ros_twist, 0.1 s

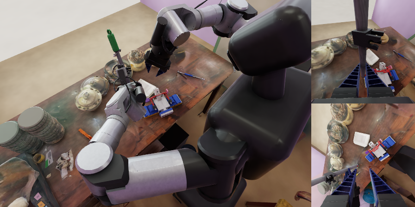R 439 -7 317, 31 1 -95, -87 -41 -29, 41. L 509 96 252, 67 -49 -56, -50 -85 14, 17. Camera 49 386 910, 37 -39 -85, -72 -69 0

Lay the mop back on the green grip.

right_twist: {linear: {x: -0.011, y: -0.032, z: -0.141}, angular: {x: -0.50, y: -0.26, z: 0.45}}
right_gripper: {position: 0.042}
left_twist: {linear: {x: 0.021, y: -0.083, z: -0.011}, angular: {x: -0.43, y: 0.48, z: -0.31}}
left_gripper: {position: 0.000}
